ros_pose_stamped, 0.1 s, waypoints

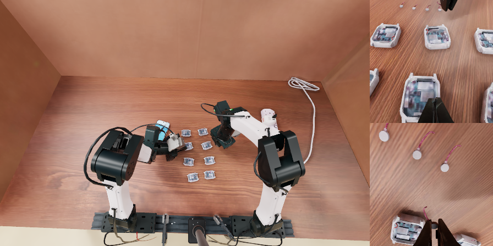R 340 -113 40, -6 10 -99, -82 -57 -1, 6. L 319 48 23, 23 -86 -46, -97 -25 0, 0. Camera 4 48 859, 48 0 -88, 3 -100 2
right_pose: {position: {x: 0.3397, y: -0.1130, z: 0.0400}, orientation: {x: -0.885, y: 0.462, z: 0.049, w: 0.030}}
right_gripper: {position: 0.0057}
left_pose: {position: {x: 0.3189, y: 0.0480, z: 0.0233}, orientation: {x: 0.676, y: -0.522, z: 0.413, w: 0.317}}
left_gripper: {position: 0.0000}

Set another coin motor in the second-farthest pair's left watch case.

right_pose: {position: {x: 0.3454, y: -0.0370, z: 0.0586}, orientation: {x: -0.878, y: 0.476, z: 0.051, w: 0.022}}
right_gripper: {position: 0.0039}
left_pose: {position: {x: 0.3179, y: 0.0495, z: 0.0162}, orientation: {x: 0.681, y: -0.523, z: 0.402, w: 0.317}}
